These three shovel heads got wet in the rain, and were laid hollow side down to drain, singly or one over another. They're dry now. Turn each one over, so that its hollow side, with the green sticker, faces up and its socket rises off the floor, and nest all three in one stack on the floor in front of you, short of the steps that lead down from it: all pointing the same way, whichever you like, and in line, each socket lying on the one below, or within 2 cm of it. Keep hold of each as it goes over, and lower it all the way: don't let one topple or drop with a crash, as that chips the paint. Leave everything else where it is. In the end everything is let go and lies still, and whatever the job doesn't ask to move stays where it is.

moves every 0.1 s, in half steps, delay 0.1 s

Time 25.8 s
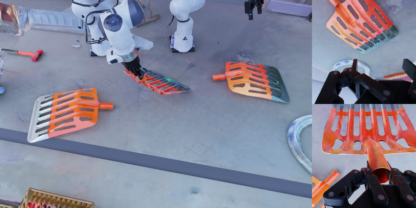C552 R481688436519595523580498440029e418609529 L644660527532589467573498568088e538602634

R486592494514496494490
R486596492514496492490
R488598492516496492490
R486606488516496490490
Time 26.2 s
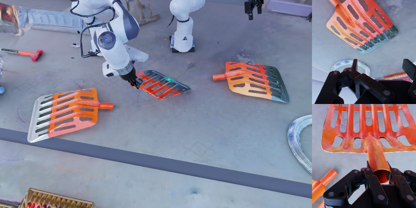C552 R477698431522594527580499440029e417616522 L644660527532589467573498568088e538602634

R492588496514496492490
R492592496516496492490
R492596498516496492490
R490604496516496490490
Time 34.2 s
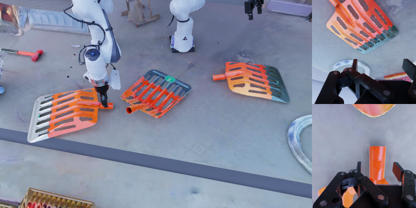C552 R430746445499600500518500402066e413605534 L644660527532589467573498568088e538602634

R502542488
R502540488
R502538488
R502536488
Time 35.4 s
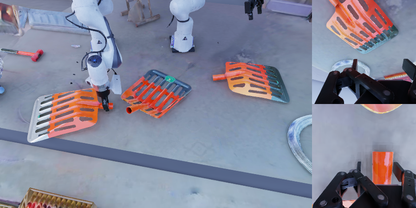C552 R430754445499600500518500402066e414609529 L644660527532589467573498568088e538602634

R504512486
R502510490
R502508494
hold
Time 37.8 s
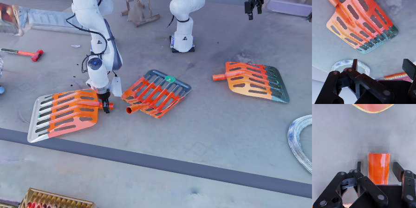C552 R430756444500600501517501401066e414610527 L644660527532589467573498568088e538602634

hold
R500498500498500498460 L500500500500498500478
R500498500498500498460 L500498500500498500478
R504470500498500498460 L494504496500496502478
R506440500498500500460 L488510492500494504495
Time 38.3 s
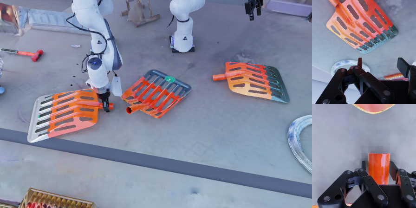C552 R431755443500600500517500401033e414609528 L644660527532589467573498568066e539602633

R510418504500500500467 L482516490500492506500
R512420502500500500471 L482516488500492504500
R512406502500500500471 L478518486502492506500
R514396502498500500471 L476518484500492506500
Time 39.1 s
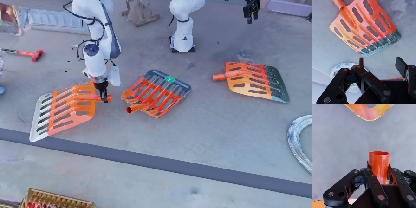C552 R431733444500600500517500402029e412600540 L640664525530590470570501571066e539600631

R502392496 L476520484502490506500
R502406494 L480516488502490506500
R498400490 L478518488502490506500
R496396488 L478518488500490506500
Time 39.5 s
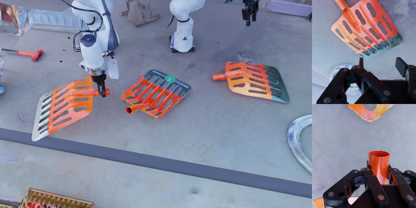C552 R430722445500600501517500402029e411597546 L638666523529591471568502573066e539600630

R492388484 L476520488502490506500
R494402482 L478518490502492506500
R490400480 L478518490502490506500
R484396478 L478520490502490506500
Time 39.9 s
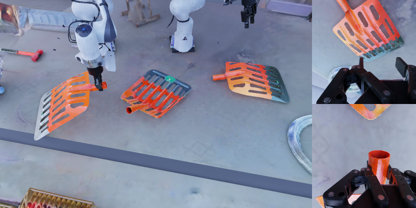C552 R428711446500600501517501402029e409594552 L636669522527592472566503575066e540599629

R478388476 L476522488502490506500
R482402476 L480520490502490504500
R476400474 L480520490502490506500
R470398474 L478520488500490506500
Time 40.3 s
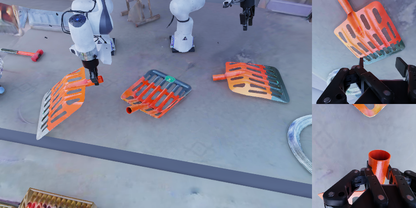C552 R425700445500600501518501402029e408593556 L634671520526593474564504577066e540598627

R462392472 L478522488500490506500
R468404474 L480518490500490504500
R462404472 L480520488502490504500
R458402471 L480520486500490504500
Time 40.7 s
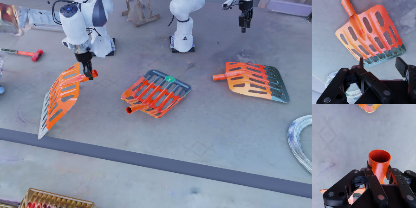C552 R420689444501600501518501402029e406592559 L632674519524594476561505579066e541597626

R452396471 L478524486500490504500
R458408471 L482520488500492504500
R454408471 L482520488500490504500
R448408471 L482520488500490504500
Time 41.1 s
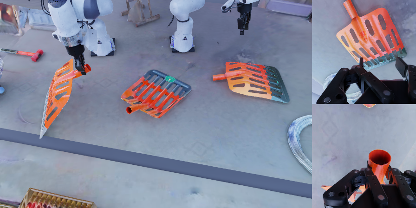C552 R413679443501600501518501402029e405591560 L630677518523595477559506581066e541596624

R440402469 L480524486502488504500
R448414471 L482520488502490504500
R442416471 L482522486502490504500
R436418469 L482522486500490504500
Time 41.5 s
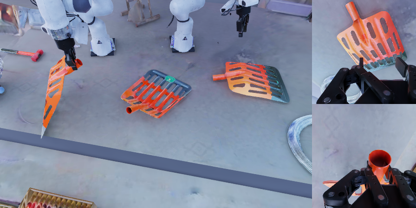C552 R405671441501600501518501402029e404591561 L628680517521595479556506583066e542596623

R428414467 L480524486500490504500
R438424467 L482520488500492504500
R432432465 L482520488500490504500
R426438461 L482522488500490504500
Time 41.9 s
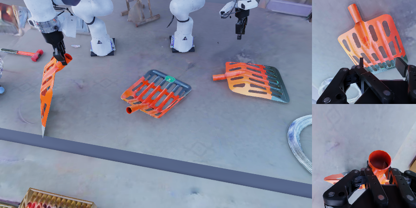C552 R396663441501600500519500402029e402591560 L627682515520596480554506584066e543595621

R417440457 L480524488500490504500
R427448459 L482520490500490504500
R421454457 L482522490502490504500
R415456457 L482522488502490504500
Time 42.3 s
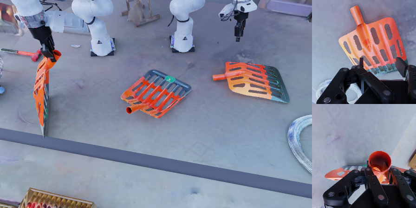C552 R386657439502600500519499402029e401592558 L625685514518597481551507586066e544594619

R403458457 L480526488502490504500
R415464459500504504490 L482522488500490504500
R411470459502504504490 L484522488500490504500
R405474459502504504490 L482522488500490504500
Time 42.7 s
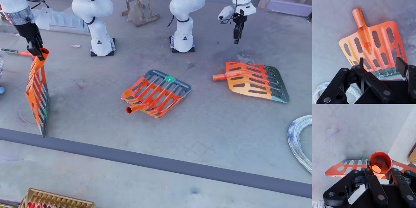C552 R375653437503600499519499402029e399593554 L623688513517597483548507587066e545593617

R395476459502504506490 L480524488502490504500
R407482461502504506490 L482522490502490502500
R402486463502504506490 L482522490502490502500
R398492463504504506490 L482524490500490504500
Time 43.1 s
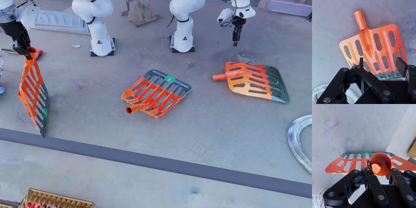C552 R364650434503600499519498402029e396596549 L622691512516598485545507589066e546592614

R388494463504504506490 L482526490500490504500
R404498467504504506490 L484522492500490504500
R418474473504504504490 L482526490502490504500
R434450479504502504490 L480528488502488504500
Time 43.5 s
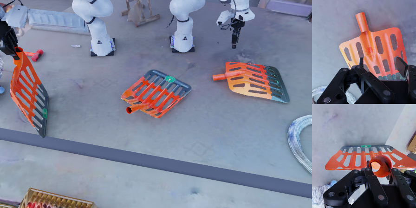C552 R353649432503600498519498402029e393599543 L620694511514598486542507590066e547591612

R446440483504502506490 L480528488502488504500
R482426492502500506490 L480528488502488504500
R518416498498498506490 L482528488502488504500
R546410505496494506490 L482528488502488504500
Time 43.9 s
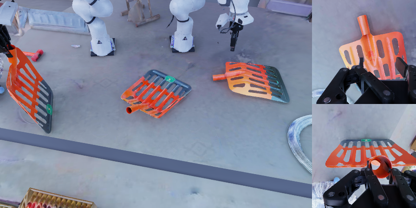C552 R350644433504600502520502402029e392601539 L618698509512599488538506592066e548590609

R542422503494496508490 L484522490502490504500
R550426513494496508490 L484522490502490504500
R554430521496496508490 L484522490502490504500
R562434531498496508490 L484522488502490504500
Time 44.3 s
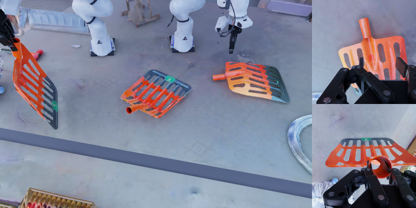C552 R359637434504600501526500403029e394600542 L617701508510599490535506593066e550590606

R548444531498498510490 L486518488502492502500
R550448535498500510490 L486520488502490502500
R554452537498500510490 L486522488502490502500
R561452541498500512490 L486524488502488504500
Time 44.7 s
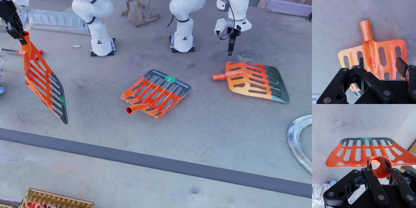C552 R371632438505600502532500405029e397596547 L615705507509599491532505595066e551589603

R548456535496502512490 L488520488502490504500
R554456537496502512490 L488520488502490504500
R556456537496502510490 L488520488502490502500
R562456537496500510490 L486522486502488502500
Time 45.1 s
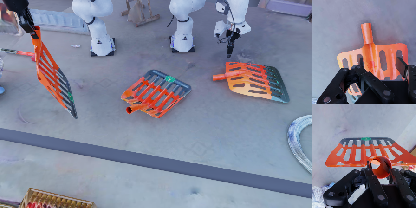C552 R381629443505600502536500407029e399594553 L614708507508599493529505595066e552589601

R546460531496502512490 L488518486502490502500
R550460531494502512490 L486520486502490504500
R552462533494502512490 L488522486502490504500
R562462535494500512490 L486524486502490504500
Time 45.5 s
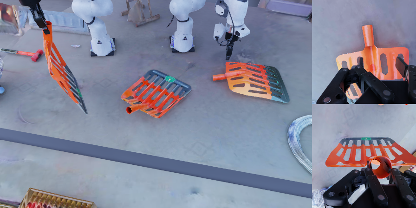C552 R392627448505600503540500408029e401592559 L612711506506600494526504596066e554589598

R548462529494502512490 L488520488502490502500
R550462529494502512490 L488520488502490502500
R552464529494502512490 L488520488502490502500
R558464531492500512490 L486522486502490504500
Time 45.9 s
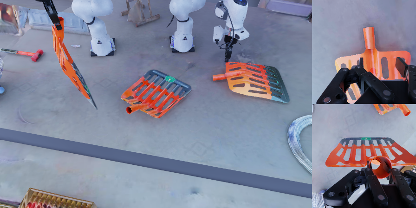C552 R405625453505600503545501411029e403590565 L611715505505600496523503597066e556588594

R544466525492502510490 L488520488502490504500
R548464527492502510490 L490522488502490502500
R552464527492502510490 L490522488502490502500
R562464527492502510490 L488526488502490502500
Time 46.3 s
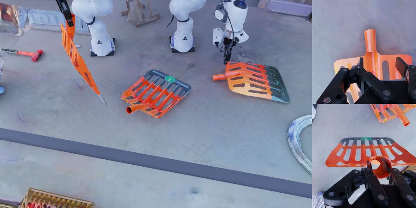C552 R414625458505600504549501413029e404589568 L610718505504600497520503598066e557588592

R548466521492504510490 L490520488502492502500
R552468523492502510490 L490522488502492502500
R554468523492502510490 L488522488502492502500
R558468525492502510490 L488524488502490502500
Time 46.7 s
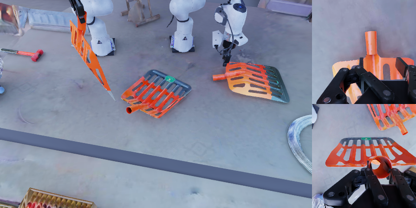C552 R426624462504600504553501415029e405589572 L610721504503600498518502598066e559588588

R546468521490502508490 L488520488502492502500
R540468517490504508490 L490518490502492502500
R532468512490504508490 L490516490502492502500
R526468508490506506490 L490514490502492502500
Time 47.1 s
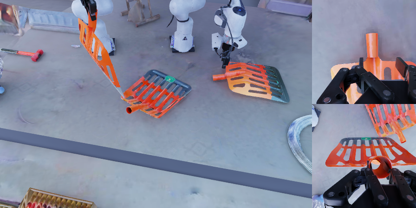C552 R435624467503600504556502417029e406589574 L609724503501600499516500599066e560589586

R522470502490506506490 L490512490502492502500
R518470500490508506490 L492510490500494502500
R512470496490508506490 L492508492500494500500
R510468494490508506490 L492506492
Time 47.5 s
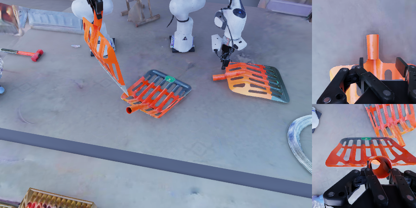C552 R440624469502600504558502418029e406589575 L608726503501600500514500599066e561589584

R508468494490508504490 L492506494
R508468494490508504490 L492506494
R508468494490508504490 L492506494500494500500
R504466492490510504490 L492504494
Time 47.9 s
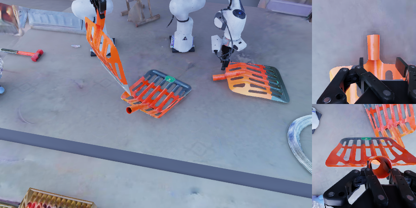C552 R443624470502600505559502419029e406589575 L608727503501600500514500599066e561589583

R500466492490510504490 L492502494
R496466490490510504490 L492502494
R492466488490510504490 L492500494
R492468488490510504490 L494500496
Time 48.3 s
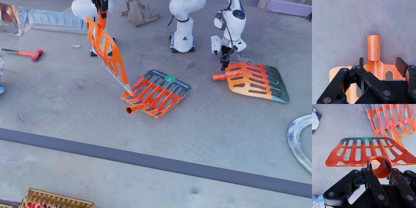C552 R444624471502600504559502419029e406589576 L608727502501600500512500599066e561589582

R492468488490510504490 L496500498
R492470486490508504490
R492474486492506504490
R494484484494504504490
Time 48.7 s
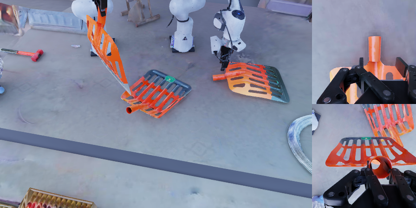C552 R443621471501600501556500417029e406588577 L607727502501600500511500599066e561589582

R496494486
R498502490
R498504492
R500506492
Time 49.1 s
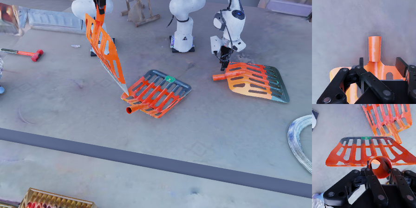C552 R443620470500600499555499417029e406588577 L607727502501600500511500599066e561589582

R500504492
R502504494
R502500496
hold
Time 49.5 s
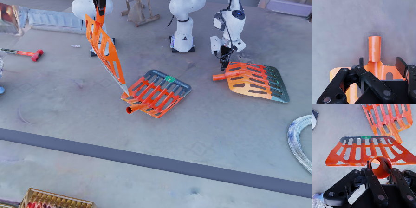C552 R443621469500600500555500416029e407589576 L607727502501600500511500599066e561589582

hold
hold
hold
hold
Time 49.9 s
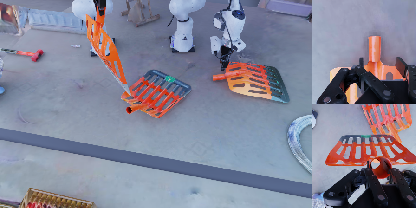C552 R443620469500600500555500416029e407589576 L607727502501600500511500599066e561589582

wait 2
R528504512500496500490
R556506523502492500490
R582508531502490500490
R574508529502492498490
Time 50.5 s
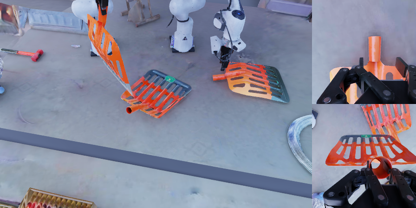C552 R448620471500600499558500419029e407589576 L607727502501600500511500599066e561589582

R578508531502494498490
R580510531502494498490
R590510535502494496490
R576510529502494496490
